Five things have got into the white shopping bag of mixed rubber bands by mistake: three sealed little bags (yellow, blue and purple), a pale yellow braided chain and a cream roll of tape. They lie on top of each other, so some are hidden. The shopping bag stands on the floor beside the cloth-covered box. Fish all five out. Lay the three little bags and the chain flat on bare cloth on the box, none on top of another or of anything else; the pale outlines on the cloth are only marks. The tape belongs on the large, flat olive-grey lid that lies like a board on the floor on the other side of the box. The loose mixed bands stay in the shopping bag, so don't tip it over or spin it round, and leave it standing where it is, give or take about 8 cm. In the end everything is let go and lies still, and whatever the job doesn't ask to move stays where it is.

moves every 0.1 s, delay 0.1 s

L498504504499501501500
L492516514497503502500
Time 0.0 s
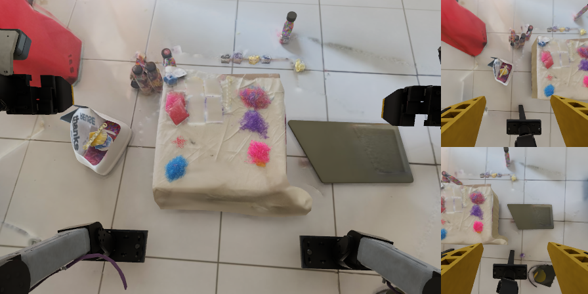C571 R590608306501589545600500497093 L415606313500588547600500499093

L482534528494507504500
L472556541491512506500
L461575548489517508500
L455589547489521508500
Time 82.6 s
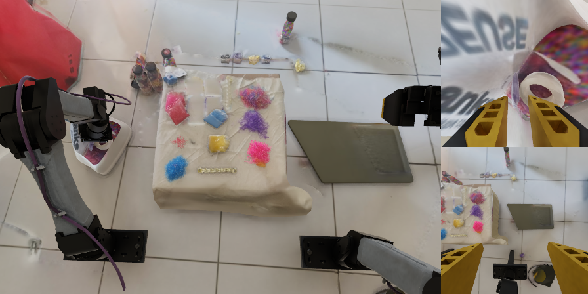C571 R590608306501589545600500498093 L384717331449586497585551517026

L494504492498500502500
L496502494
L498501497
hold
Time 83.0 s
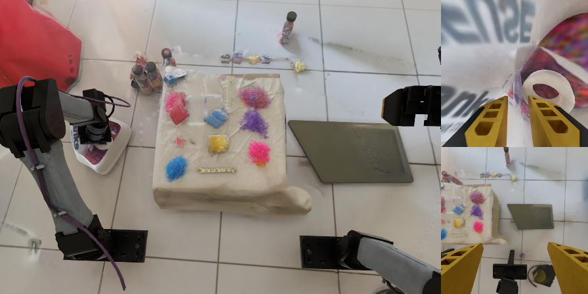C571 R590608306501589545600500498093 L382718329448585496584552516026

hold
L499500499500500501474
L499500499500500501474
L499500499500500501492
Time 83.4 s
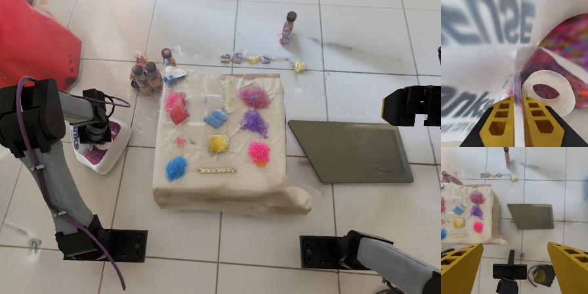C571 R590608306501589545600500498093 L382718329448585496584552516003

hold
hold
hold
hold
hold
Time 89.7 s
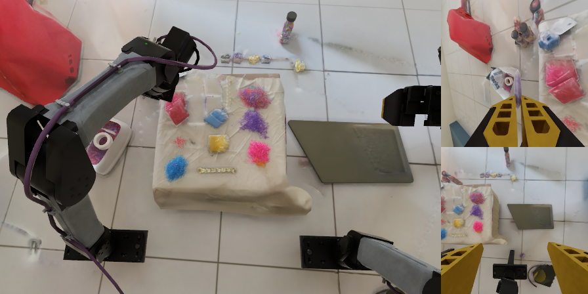C571 R590608306501589545600500498093 L453652346455581538585551492003

L539515515502506503497
L540516515502506503497
L540516514502506503497
L540517515502506504497
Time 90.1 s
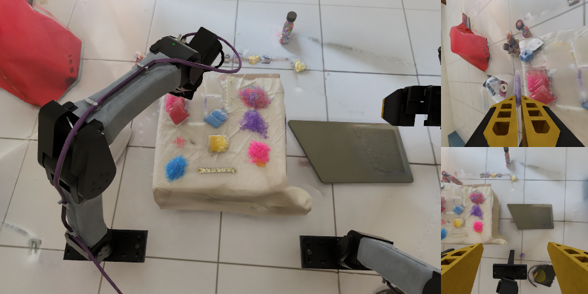C571 R590608306501589545600500498093 L469652350459579546585552487003

L539518515502506504497
L539519515502506504497
L538523514501506504497
L537527513501505504497
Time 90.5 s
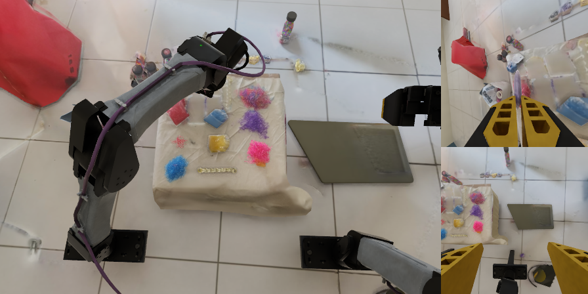C571 R590608306501589545600500498093 L483653354463577552584552483003

L524526509500503504497
L513534506499501505497
L505538505498500505497
L504540507499499504497
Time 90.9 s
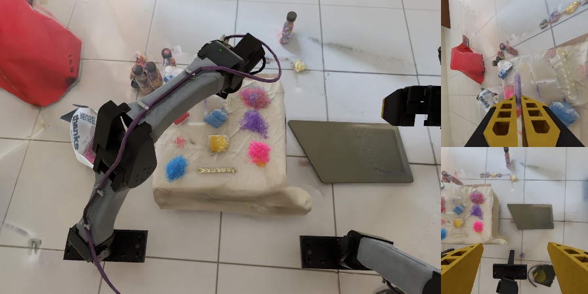C571 R590608306501589545600500498093 L488657354463576553582553481003

L505537506499499503497
L504535506
L505533506
L504533506
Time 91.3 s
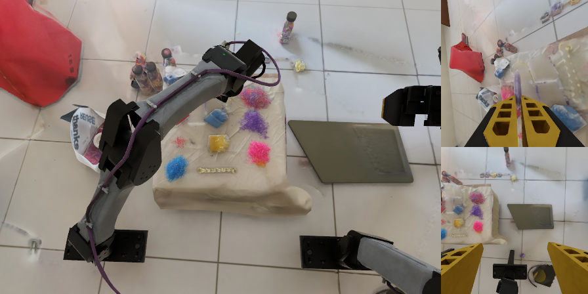C571 R590608306501589545600500498093 L488661355462576552582554481003

L503535504
L502536503
L502536503
L501536503
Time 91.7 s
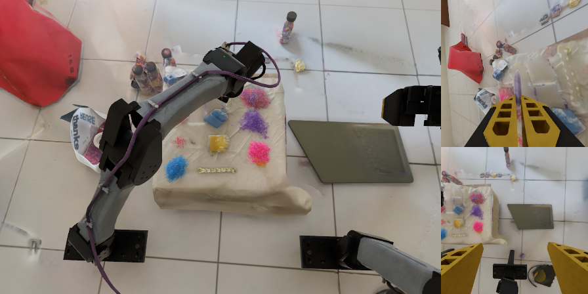C571 R590608306501589545600500498093 L489663355462576553582554481003

L501537502
L501535502499500503497
L501532503
L501530502
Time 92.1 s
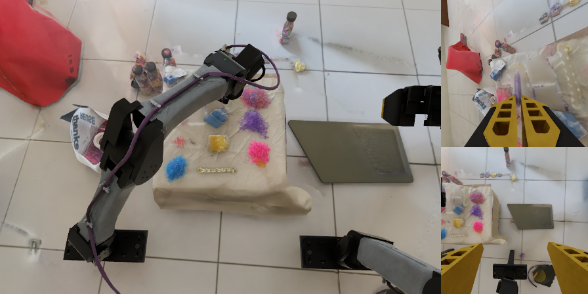C571 R590608306501589545600500498093 L489665355462576553582554481003

L500529502499500503497
L500529502499500503497
L500528502499500503497
L500528501499500503497
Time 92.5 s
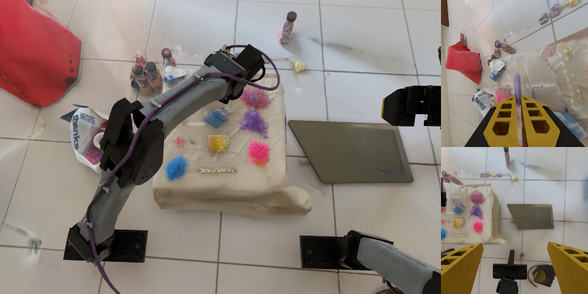C571 R590608306501589545600500498093 L489665355462576553582554482003

L500528501498500503497
L500528501498500503497
L500527501498500503497
L500527501498500503497
L500527501498500503497
L500527501498500503497
L500528501498500503497
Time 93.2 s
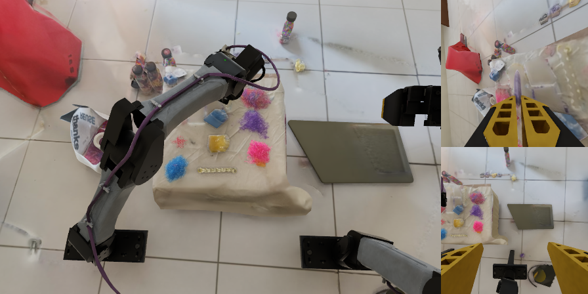C571 R590608306501589545600500498093 L489666355462576553582554482003

L500524501
L500515501
L501507502
L501505502
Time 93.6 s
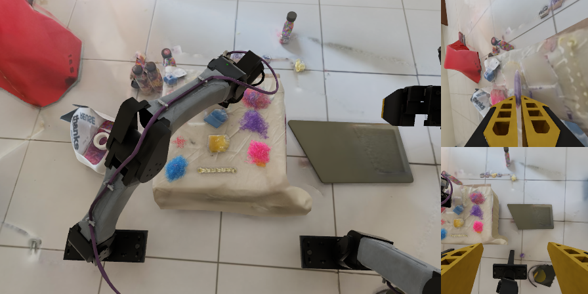C571 R590608306501589545600500498093 L489671355461576551581555480003

L500505502
L500505501
L500505501
L500506501
L500505501
L500505501
L500506501
L500508501
L500510501
L500509501501500501515
L499509500500500501515
L499508500500500501512
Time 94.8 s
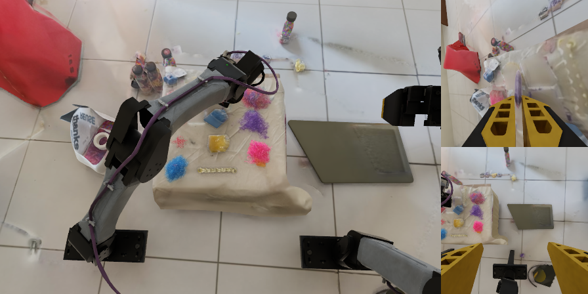C571 R590608306501589545600500498093 L489671356461576552581555481017

L500508500
L500508500
L500508500
L501505499500500501516
